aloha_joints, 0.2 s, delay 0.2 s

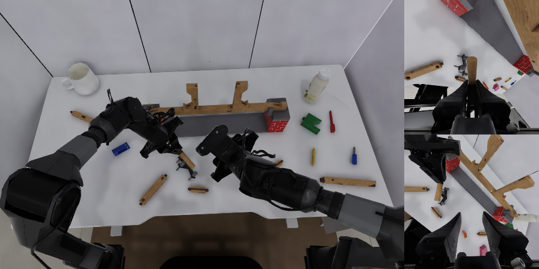R joints 63 88 -63 -37 47 30, 260 -27 214, 59 19 -79, 67 -66 35, 43. L joints -18 98 -66 -31 59 -38, 297 118 134, -4 -45 -89, 61 -72 34, 16. Camera -5 23 834, 44 2 -90, 1 -100 -2
[-0.309, 1.716, -1.149, -0.536, 1.022, -0.657, 0.16, 1.108, 1.539, -1.105, -0.645, 0.822, 0.520, 0.43]

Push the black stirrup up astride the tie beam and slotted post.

[-0.322, 1.704, -1.191, -0.615, 1.023, -0.739, 0.00, 1.189, 1.616, -1.145, -0.733, 0.795, 0.585, 0.42]
